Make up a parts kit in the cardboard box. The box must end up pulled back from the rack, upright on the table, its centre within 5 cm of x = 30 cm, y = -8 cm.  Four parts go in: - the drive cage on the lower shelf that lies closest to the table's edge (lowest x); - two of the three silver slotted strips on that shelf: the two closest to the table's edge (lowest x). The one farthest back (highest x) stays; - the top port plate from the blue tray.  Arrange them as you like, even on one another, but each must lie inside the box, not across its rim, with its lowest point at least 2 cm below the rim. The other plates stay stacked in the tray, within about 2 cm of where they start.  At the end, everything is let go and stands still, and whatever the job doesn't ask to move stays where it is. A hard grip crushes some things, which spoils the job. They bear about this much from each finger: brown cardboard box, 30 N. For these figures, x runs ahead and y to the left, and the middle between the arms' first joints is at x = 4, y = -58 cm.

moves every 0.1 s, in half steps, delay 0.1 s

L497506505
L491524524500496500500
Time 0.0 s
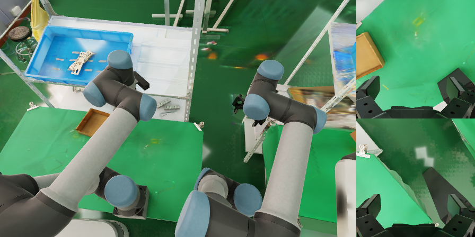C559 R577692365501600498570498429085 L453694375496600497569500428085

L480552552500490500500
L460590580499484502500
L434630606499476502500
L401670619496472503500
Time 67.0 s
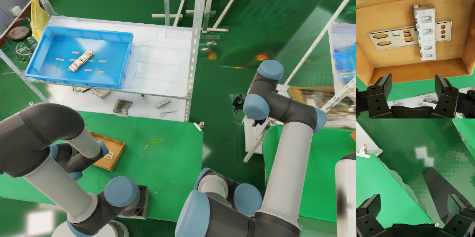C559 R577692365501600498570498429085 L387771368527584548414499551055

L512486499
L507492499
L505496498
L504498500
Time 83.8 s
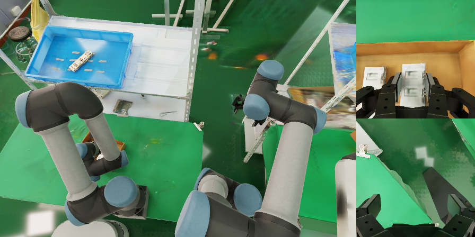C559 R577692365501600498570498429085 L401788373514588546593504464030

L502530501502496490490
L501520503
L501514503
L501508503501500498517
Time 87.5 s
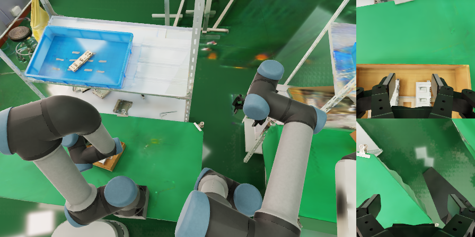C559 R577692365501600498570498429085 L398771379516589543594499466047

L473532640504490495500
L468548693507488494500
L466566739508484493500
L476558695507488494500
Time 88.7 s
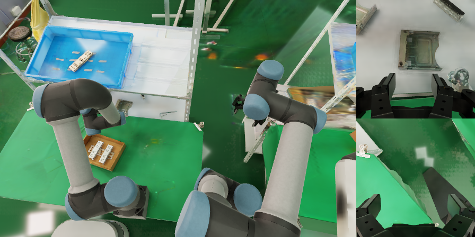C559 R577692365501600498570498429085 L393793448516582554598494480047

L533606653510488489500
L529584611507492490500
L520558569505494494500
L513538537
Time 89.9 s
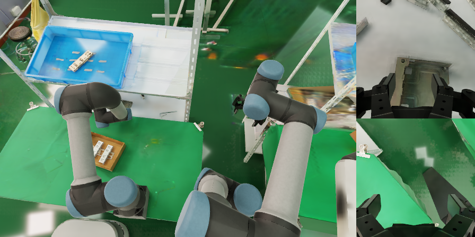C559 R577692365501600498570498429085 L397809471518578559598489485047

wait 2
L496508505496502505500
L489518508491504509500
L488524512490506511500
L484532515488508512500
L482536516487508514500
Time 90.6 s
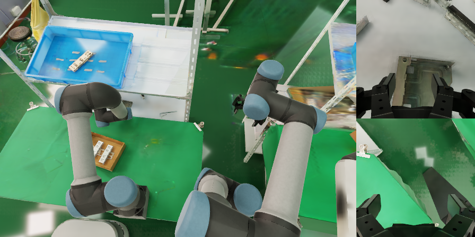C559 R577692365501600498570498429085 L397810471516580557598491484047

L482536516487508514500
L482538516489508515500
L483540516489508515500
L484538515490506513500
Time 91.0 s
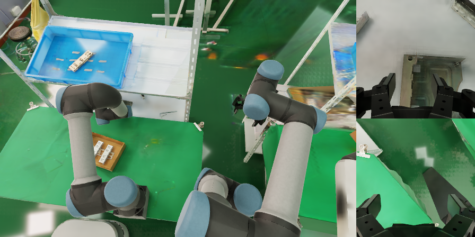C559 R577692365501600498570498429085 L394814473514584553598496482047

L489542510491504509500
L492544507494504508500
L496542505496502505500
L497538501
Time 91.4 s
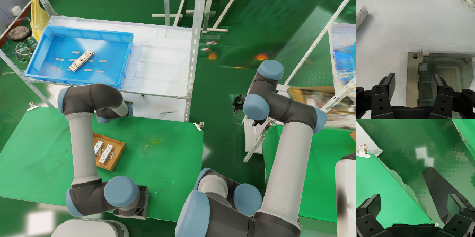C559 R577692365501600498570498429085 L393819475511586549598499480047

L499532502
L500524500
L500516500
L500508500500500500460
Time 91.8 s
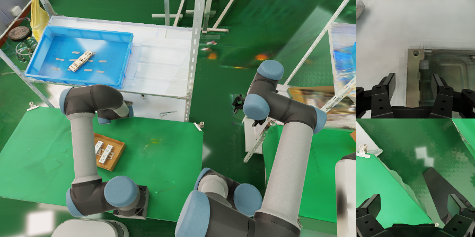C559 R577692365501600498570498429085 L393823475510587548598500479047

L500502500500500500460
L499500502500500500460
hold
L499500502500500500467
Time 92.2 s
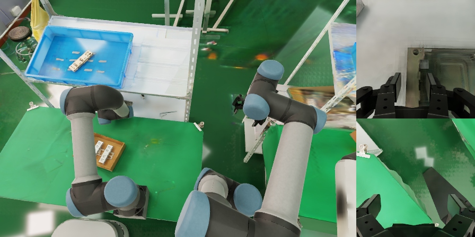C559 R577692365501600498570498429085 L393823475510587548598500479033

L500500500500500500481
L500500500500500500482
L500500500500500500482
L500488500
L500476500
L500468500
L503458504502496490490
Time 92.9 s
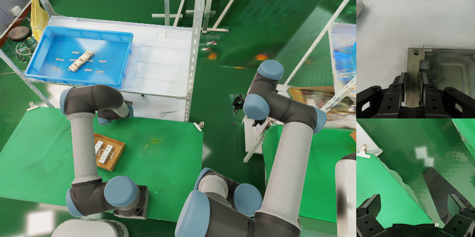C559 R577692365501600498570498429085 L393823475510587548598500479018

L507454508502494481490
L507456508504492478490
L510456511505490467490
L511454514506486459490
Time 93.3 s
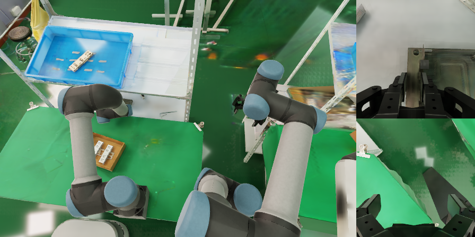C559 R577692365501600498570498429085 L394819475515586549598494481018

L509460513506488465490
L508456515506486463490
L509454513505486461490
L506460512506488465490
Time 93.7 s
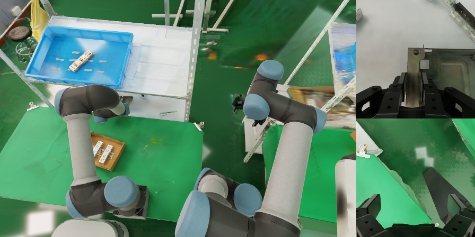C559 R577692365501600498570498429085 L396815477525582552597480485018

L506456512505488462490
L505454509505488461490
L505458509505490462490
L504456506503490461490
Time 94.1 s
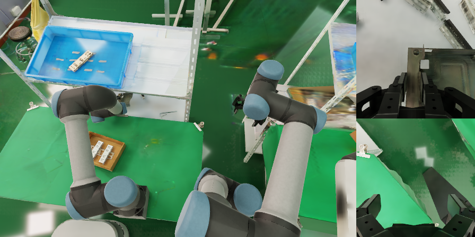C559 R577692365501600498570498429085 L397810478535576555593465490018

L503454504504490460490
L501454503503492461490
L500452500503492461490
L498452499501492461490
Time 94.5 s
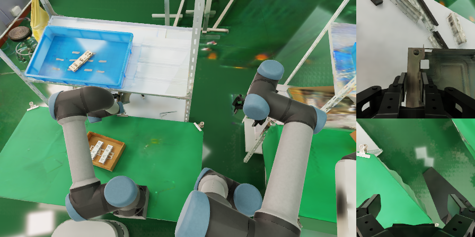C559 R577692365501600498570498429085 L398805479545569557586450493018

L498454499501494465490
L497452496499494464490
L497452496499494464490
L497454496501494465490
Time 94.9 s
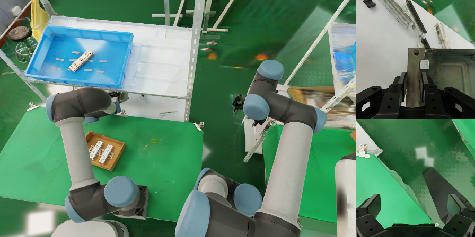C559 R577692365501600498570498429085 L398799479553561559578438494018

L497466496501496474490
L496476498501496483490
L496486498500498491490
L495492497
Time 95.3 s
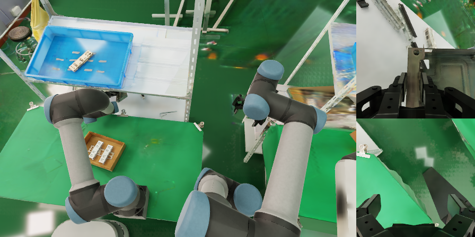C559 R577692365501600498570498429085 L399795479559555560571429496018

L495496497
L494496499
L496496500
L496496500
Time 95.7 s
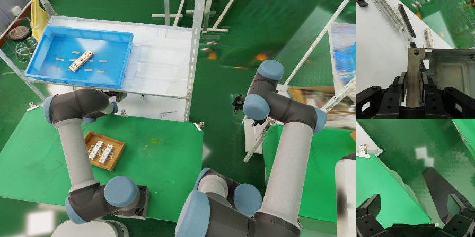C559 R577692365501600498570498429085 L398794478559554560570428496018

L497496501
hold
hold
hold
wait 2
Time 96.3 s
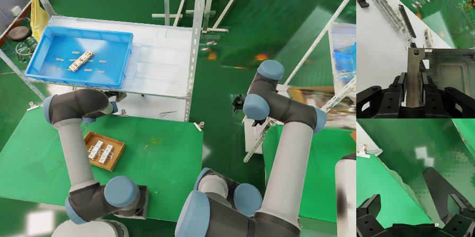C559 R577692365501600498570498429085 L398794478559554560569428496018

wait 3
L500500496
L493496481502498505490
L482488458502496510490
L469480430505494518490
L458470398504492524490
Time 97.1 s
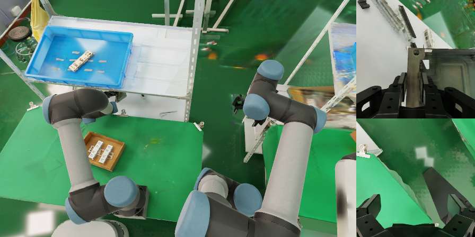C559 R577692365501600498570498429085 L397793477558555560571429496018

L449460365505490531490
L445450332504488537490
L444442301504488544490
L446434273504488548490
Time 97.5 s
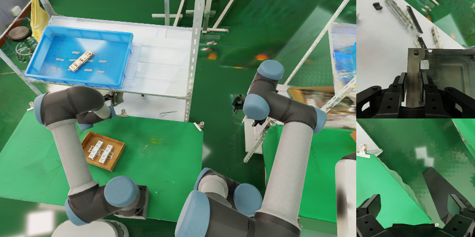C559 R577692365501600498570498429085 L392789462549560564579438498018

L451428249502488552490
L467444300501490540490
L473440288498490541490
L480438276496490540490
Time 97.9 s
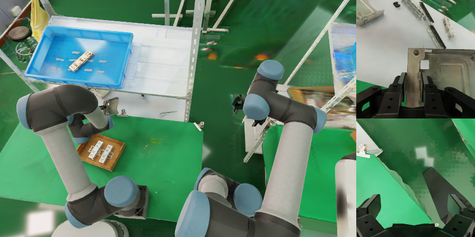C559 R577692365501600498570498429085 L386781439534566566589453501018

L487432252495490544490
L493446302495492533490
L500446294494492535490
L506448297493492532490
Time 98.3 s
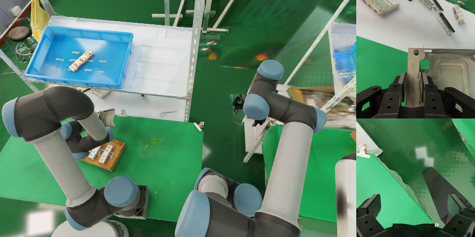C559 R577692365501600498570498429085 L384773410519572566595471505018

L509448294493492532490
L514450303492494531490
L515456328494494526490
L514468369495496520490
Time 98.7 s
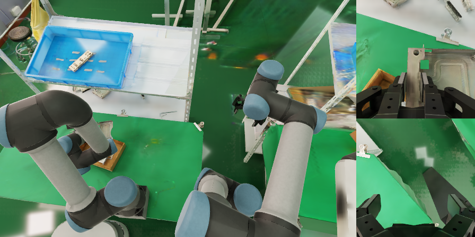C559 R577692365501600498570498429085 L385767386507576565598484509018

L510480414496498514490
L504490449497498507490
L502496472
L501498485
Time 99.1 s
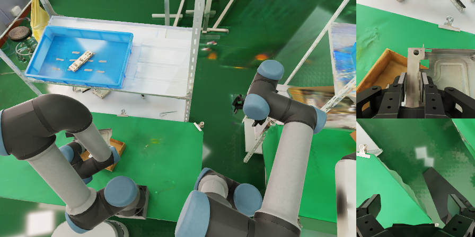C559 R577692365501600498570498429085 L386763374501577564599491510018

L502500492
L501500494
L503502495
L502502496
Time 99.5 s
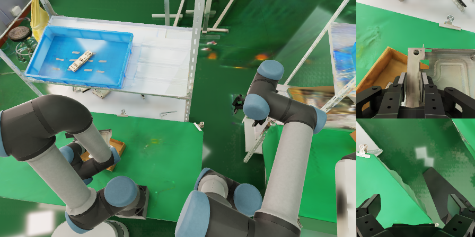C559 R577692365501600498570498429085 L386763373500577563599491510018

hold
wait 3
L496512503499506502490
L491524505496514505490
L490530506493518506490
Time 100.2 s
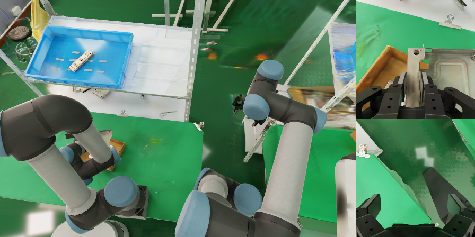C559 R577692365501600498570498429085 L386764373501578563599491510018

L488536507492522507490
L488540507490524506490
L488540507490522506490
L487542505490524506490
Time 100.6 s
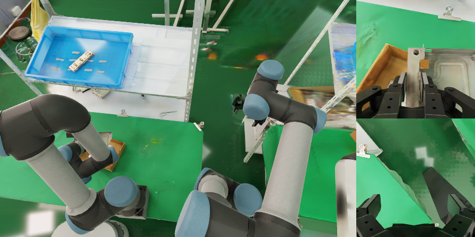C559 R577692365501600498570498429085 L385768373503580560600494502018

L487544505490526506490
L487540505490526506490
L487542505490526506490
L488544503490528506490
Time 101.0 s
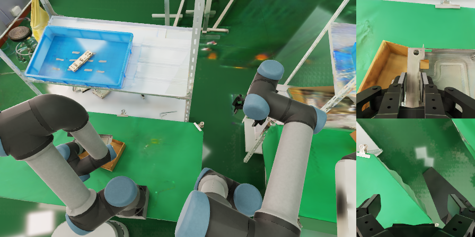C559 R577692365501600498570498429085 L383773374507582556600497492018

L488542503493526506490
L488542503493528506490
L486544502494528504490
L487540500494528504490
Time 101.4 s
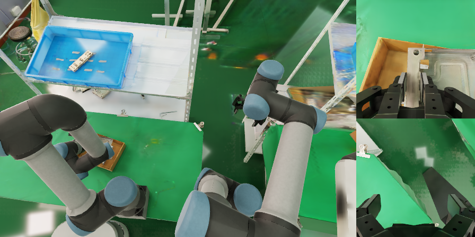C559 R577692365501600498570498429085 L382778374511584553598499481018

L488542501495526502490
L489544499495524502490
L491542500495520502490
L493540501497514501490
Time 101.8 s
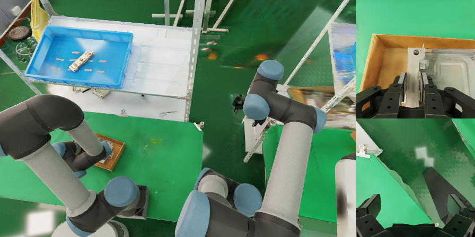C559 R577692365501600498570498429085 L380783374515586549596500470018

L496536500497510501490
L497526501
L499518502
L499510502500502500517
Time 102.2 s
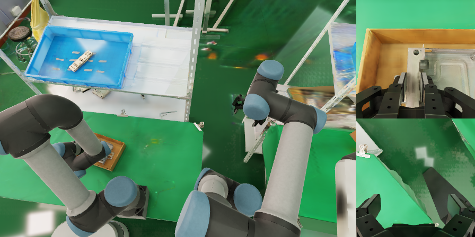C559 R577692365501600498570498429085 L379787374517587547594500466018

L499506502500500500517
L499504502500500500517
L499502502500500500517
L499490502500500500511
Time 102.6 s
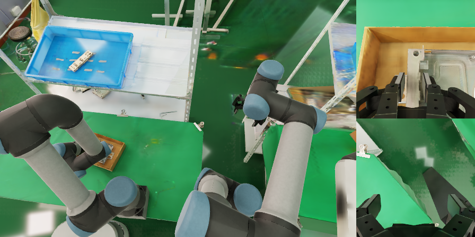C559 R577692365501600498570498429085 L379788374517587547594500466029

L499476502
L499470502
L500460500500500500506
L502456501500500500506
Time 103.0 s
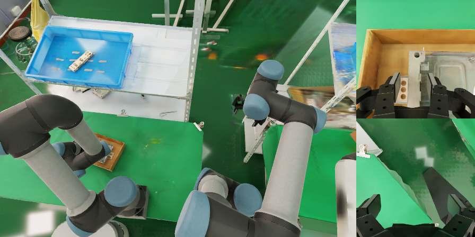C559 R577692365501600498570498429085 L379786374517587547594500466035

L503456499500500500506
L502454501500500500532
L502454501500500500527
L500456500500500500526
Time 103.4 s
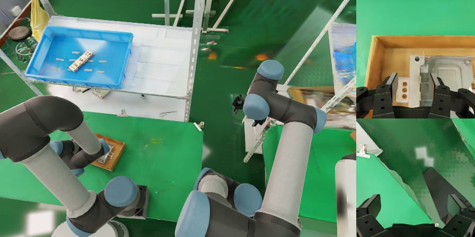C559 R577692365501600498570498429085 L379781374517587547594500466041

L500454500500500500540
L500454500500500500529
L502456501500500500517
L502454501500500500518
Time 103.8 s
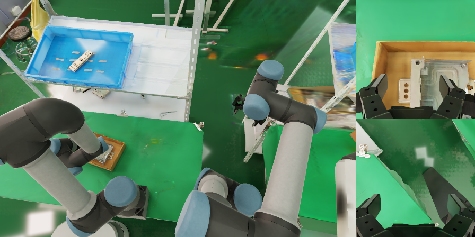C559 R577692365501600498570498429085 L379776375517586547594500466073

L503454499500500500506
L503456499
L504454497
L504454497
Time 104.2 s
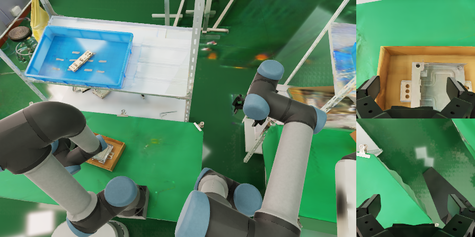C559 R577692365501600498570498429085 L379770375517586547594500466084

L504456497
L504456495
L504454495
L504456495
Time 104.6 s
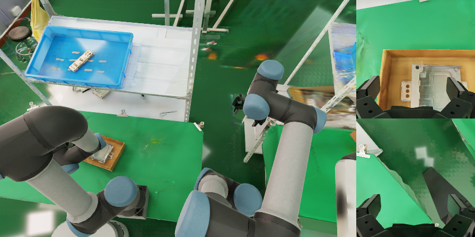C559 R577692365501600498570498429085 L379765375517586547594500466084

L504466495
L504476497
L503486499
L503492499
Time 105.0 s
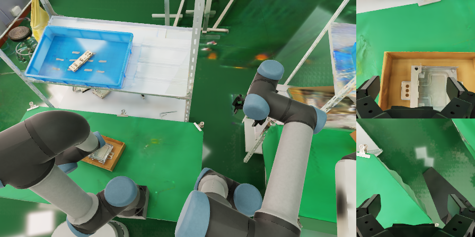C559 R577692365501600498570498429085 L379761374517586547594500466084

L503496499
hold
hold
hold
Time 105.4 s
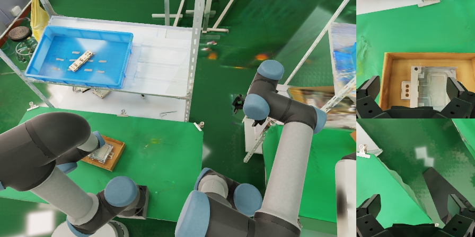C559 R577692365501600498570498429085 L379760374517586547594500466084

hold
hold
hold
hold
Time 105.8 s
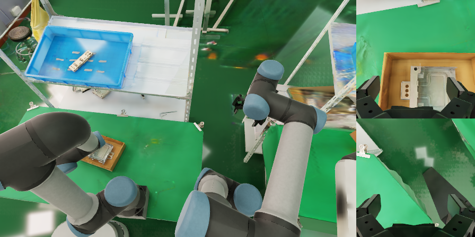C559 R577692365501600498570498429085 L380760374517586547594500466084

hold
hold
hold
hold
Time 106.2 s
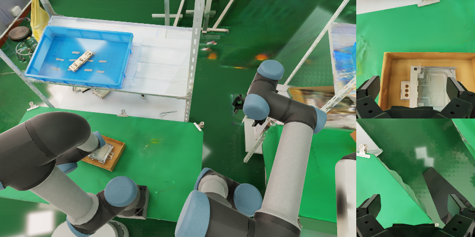C559 R577692365501600498570498429085 L380760374517586547594500466084

hold
hold
hold
hold
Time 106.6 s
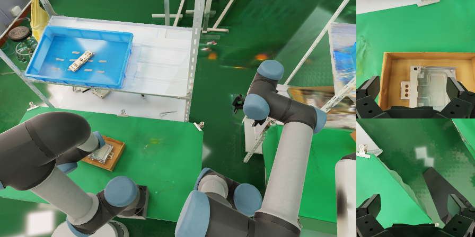C559 R577692365501600498570498429085 L380761374517586547594500466084

done
